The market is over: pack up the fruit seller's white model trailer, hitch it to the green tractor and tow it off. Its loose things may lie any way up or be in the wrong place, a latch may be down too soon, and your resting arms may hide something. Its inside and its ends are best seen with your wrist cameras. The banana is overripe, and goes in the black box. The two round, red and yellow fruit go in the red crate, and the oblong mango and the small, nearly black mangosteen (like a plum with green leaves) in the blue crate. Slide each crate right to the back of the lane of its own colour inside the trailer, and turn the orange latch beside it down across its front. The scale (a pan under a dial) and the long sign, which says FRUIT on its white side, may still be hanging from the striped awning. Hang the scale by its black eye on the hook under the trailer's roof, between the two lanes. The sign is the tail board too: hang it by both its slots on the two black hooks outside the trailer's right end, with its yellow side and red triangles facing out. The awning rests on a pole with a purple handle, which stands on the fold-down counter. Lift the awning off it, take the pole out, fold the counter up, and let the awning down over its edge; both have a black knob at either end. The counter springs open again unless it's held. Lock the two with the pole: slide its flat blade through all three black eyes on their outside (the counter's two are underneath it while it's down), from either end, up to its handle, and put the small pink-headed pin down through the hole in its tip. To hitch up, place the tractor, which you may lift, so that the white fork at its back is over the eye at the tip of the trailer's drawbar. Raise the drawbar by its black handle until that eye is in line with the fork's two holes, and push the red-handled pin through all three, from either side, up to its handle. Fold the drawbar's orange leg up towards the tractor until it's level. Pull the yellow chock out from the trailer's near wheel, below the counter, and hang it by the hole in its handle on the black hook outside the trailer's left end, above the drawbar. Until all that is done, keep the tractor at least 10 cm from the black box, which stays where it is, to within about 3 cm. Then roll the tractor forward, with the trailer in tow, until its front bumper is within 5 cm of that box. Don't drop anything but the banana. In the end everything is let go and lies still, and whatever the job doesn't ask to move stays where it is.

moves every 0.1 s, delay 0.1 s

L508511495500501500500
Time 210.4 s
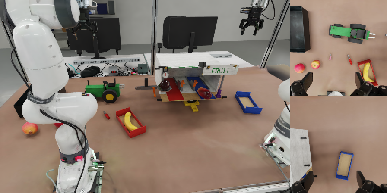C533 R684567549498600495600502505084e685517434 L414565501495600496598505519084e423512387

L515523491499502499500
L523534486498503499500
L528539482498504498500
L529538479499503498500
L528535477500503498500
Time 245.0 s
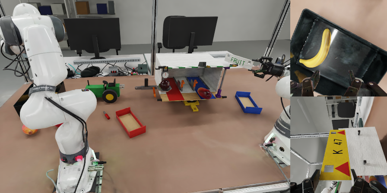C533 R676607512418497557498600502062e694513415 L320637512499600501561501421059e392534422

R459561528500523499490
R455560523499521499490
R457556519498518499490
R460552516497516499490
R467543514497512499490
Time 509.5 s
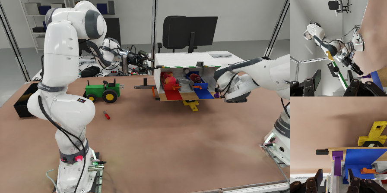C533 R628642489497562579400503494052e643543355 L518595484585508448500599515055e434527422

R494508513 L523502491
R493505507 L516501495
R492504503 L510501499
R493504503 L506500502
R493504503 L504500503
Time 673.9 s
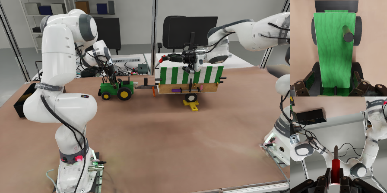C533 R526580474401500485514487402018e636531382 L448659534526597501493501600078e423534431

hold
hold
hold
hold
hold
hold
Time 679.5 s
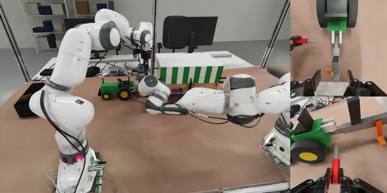C533 R489659503477569568596526506018e603599396 L505633538500600500493500600055e448542434

R498490497
R501498499
R503502499
R503503499
R503503499
R503503499
R503503499
R503502499
R503502499
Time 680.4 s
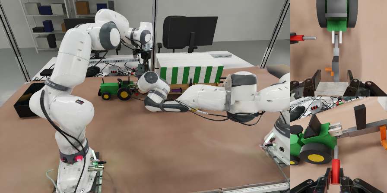C533 R488656503476569568596526507018e603596396 L505633538500600500493500600055e448542434

R502501500
R502500500
R502500500
R502500500e500487500
R502500500e500473505
Re500460512
R501498498497501503490e501457516
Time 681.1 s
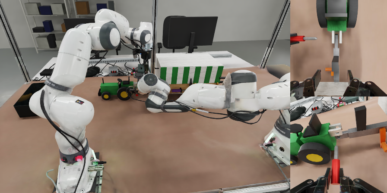C533 R489657503478567571597523509018e603593397 L505633538500600500493500600055e448542434

R500495498496501504490
R500494498496502504490
R501495499497502504490
R501499499499502503490
R501500500499502503490
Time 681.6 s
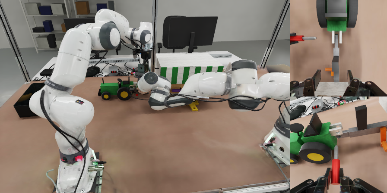C533 R488656502476569568597524509018e603585401 L505633538500600500493500600055e448542434

R501500501500502503490
R501498501500502503490
R501498501500502503490
R501498501500502503490
R501498501500502503490
R501498501500503503490
R501498501500503503490
R501498501500503503490
R500498507500502503490 L500507500
R500497512500502503490 L500515499
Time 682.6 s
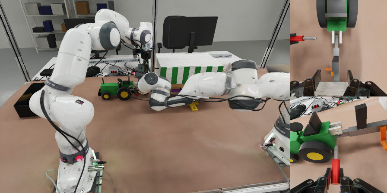C533 R488657502476569568597524509018e603585401 L505633538500600500493500600055e448543434

R499497517500502503490 L500522499
R498497521500502503490 L500527499
R496497522 L500530500
R494497522 L500530499
R492498521 L500527499
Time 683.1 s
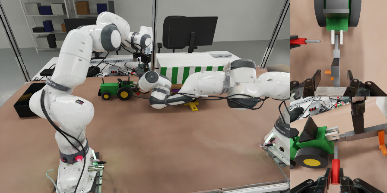C533 R490656509477569569597525507018e603585404 L505642537499600498493502600055e449545435

R491499520 L499525499
R492501515 L499516499
R492502510 L499509499
R493503505 L499503500
R493503502
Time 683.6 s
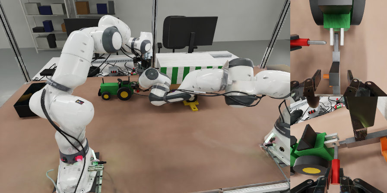C533 R490655513477569568596527506018e603585408 L506648537499600498493501600055e450547437

R493504502 L498500499
R494504503 L498500498
R495504504 L498500498
R495503504 L498500498
R495503504 L498500498
R495503504 L498500498
R495503504 L498500498
R495503504 L498499497
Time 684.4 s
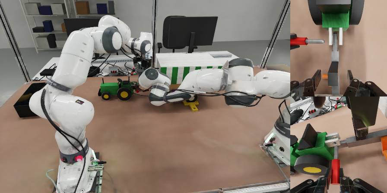C533 R489655513476569568596527506018e603586409 L506648538500600499493501600055e450547437

R495503504 L498498497
R497503504 L498497497
R498501503 L498496498
L498497499
L498497499
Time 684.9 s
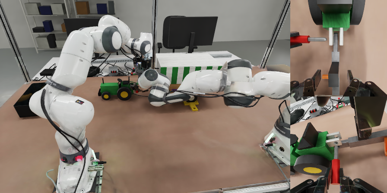C533 R488656514475568569596527507018e603587410 L505648537500600500493500600055e449546436

L499497499
L499497499
L499497498
L499497498
L499498498
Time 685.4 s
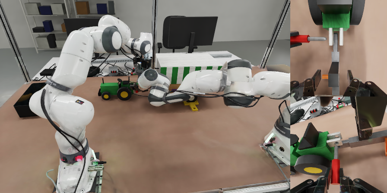C533 R488656514476568569596527507018e603587410 L505648537500600500493500600055e449546436

L499498499
L499498499
L499497499
L499497499
L499497499
L499497499
L499497499
L499498499
L499499498
hold
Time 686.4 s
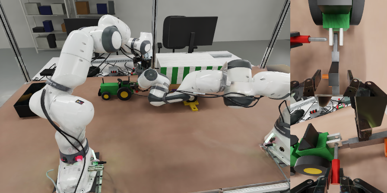C533 R488656514476568569596527507018e603587410 L505648537500600500493500600055e449546436

hold
hold
hold
hold
R500501501 L500500501500500500460
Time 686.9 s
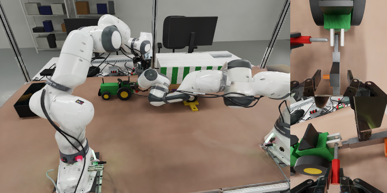C533 R488656514476568569596527507018e603587410 L505648537499600500493500600055e449545436

R500501503 L500500501500501500460
R500501506 L501500500499501500460
R499501508 L501500500499501500462
R499500509 L501500500499500500476
R498500509 L501500500499500500481
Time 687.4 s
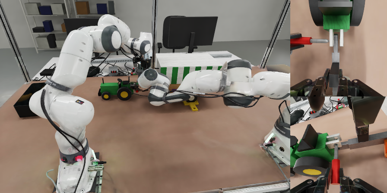C533 R488656515476568569596527507018e603588411 L505648537499600500493500600019e449545436

R498501507 L501500500499500500481
R498501504 L501500500499500500481
R499501503
R499501502
R499500502
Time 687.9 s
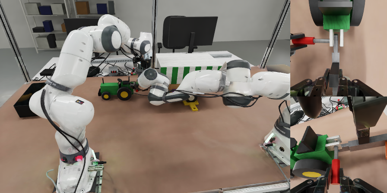C533 R488656516476568569596527507018e603589412 L505648537499600500493500600019e449545436

R499500502
R499500502
R499500502
R499501502
R499501502
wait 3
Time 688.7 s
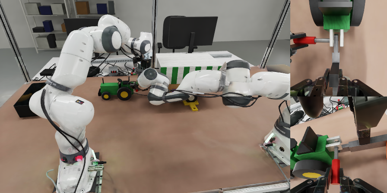C533 R488656517476568569596527507018e604589413 L505648537499600499493501600019e449546436

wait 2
L501499501
L501499503
L501499503
L501499503
L501499503
L501499503
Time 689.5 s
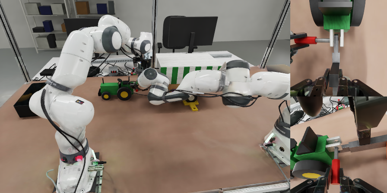C533 R488656517476568569596527507018e604589413 L505648537499600498493502600019e449546437

L501499503
L501499503
L501499503
L501499503
L501499503
L501499503
L501499503
L501499503
L501499503
L501499503
L501499503
L501499503
L501499503
L501499503
L501499503
L501499503
L501499503
L501499502
L501499502
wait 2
L501496501501500501490
L502493501
L503490501501500503490
L504487501501500504490
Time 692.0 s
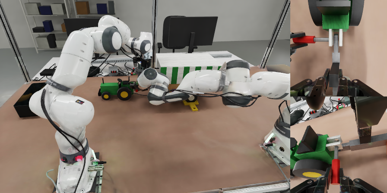C533 R488656517476568569596527507018e604589413 L505648538499600498494501600019e450547437

L504485501500500505490
L504484500500499505490
L503488500500499505490
L502492499501498504490
L501495499501498503490
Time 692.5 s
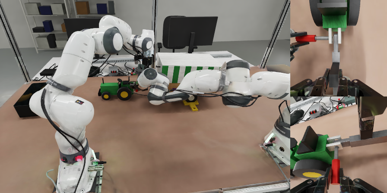C533 R488656517476568569596527507018e604589413 L506644538496600498495502600018e451548437

L500497499501498503490
L500497499501498503490
L500497499501498503490
L500497499501498503490
L500497499501498503490
L500497499501498503490
L500497499501498503490
L500497499501498503490
L500497499501498503490
L500497499501498503490
L500497499501498503490
L500497499501498503490
L500497499501498503490
L500497499501498503490
L500497499501498503490
L500496499501498503490
L500495499501498503490
L500495499501498503490
L500495499501498503490
L500495499501498503490
L500496499501498503490
L500496499501498502490
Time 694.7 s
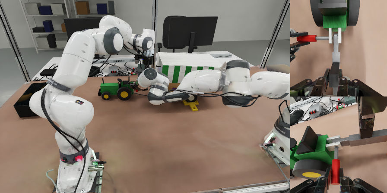C533 R488656517476568569596527507018e604589413 L506643538496600498495502600018e451548437

L499497499
L499498499
L499498499
L499498499
L499498499
L499498499
L499498499
L499498499
L499498499
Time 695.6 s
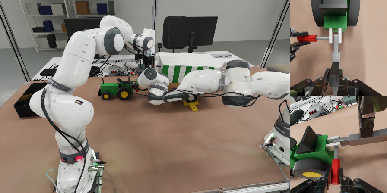C533 R488656517476568569596527507018e604589413 L506643538494600498493501600019e452548437

L499498499
L499498499
L499498499
hold
hold
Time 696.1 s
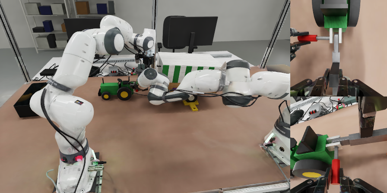C533 R488656517476568569596527507018e604589413 L507643538494600499493501600019e452548437

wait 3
R500500503
R500500505
R500500508
R500499510500499500490
R500500512
R499500514
R498501511
R496501507
R497501506
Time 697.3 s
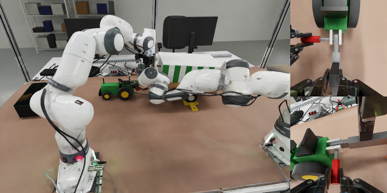C533 R489655519476568569596526507018e604589415 L507643538494600499493501600019e452548437

R497501506
R497501506
R497501506
R497501506
R497501506
R497501506
R497501505
R498501503
R499502501
